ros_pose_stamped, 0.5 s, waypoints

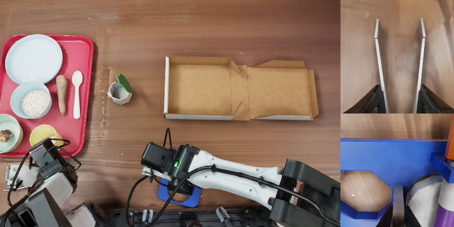R 119 13 43, 0 0 -100, 96 -27 0, 8. L 121 447 16, -1 73 -69, 100 1 0, 35. Camera 45 44 905, 29 0 -96, -2 -100 -1
right_pose: {position: {x: 0.1193, y: 0.0129, z: 0.0429}, orientation: {x: 0.796, y: 0.606, z: -0.002, w: 0.001}}
right_gripper: {position: 0.0079}
left_pose: {position: {x: 0.1205, y: 0.4474, z: 0.0165}, orientation: {x: -0.646, y: -0.653, z: -0.276, w: 0.282}}
left_gripper: {position: 0.0350}

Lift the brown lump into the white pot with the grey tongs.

right_pose: {position: {x: 0.1206, y: 0.0117, z: 0.0762}, orientation: {x: 0.796, y: 0.606, z: -0.003, w: 0.003}}
right_gripper: {position: 0.0000}
left_pose: {position: {x: 0.1228, y: 0.4505, z: 0.0225}, orientation: {x: -0.638, y: -0.657, z: -0.285, w: 0.282}}
left_gripper: {position: 0.0331}
